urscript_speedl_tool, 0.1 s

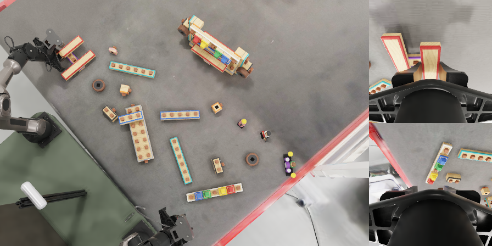R 3 1285 -162, 49 83 28, -48 -1 88, 44. L -506 1435 480, 25 93 27, -66 -4 75, 31. Camera 1498, 0 99 14, 100 0 0

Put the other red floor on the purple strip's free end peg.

speedl(in_tool([0.000, 0.000, 0.000, 0.00, 0.00, 0.00]), a=5) # right
rq_move(123) # right
speedl(in_tool([-0.001, -0.005, 0.000, -0.01, -0.01, -0.02]), a=5) # left
rq_move(204) # left
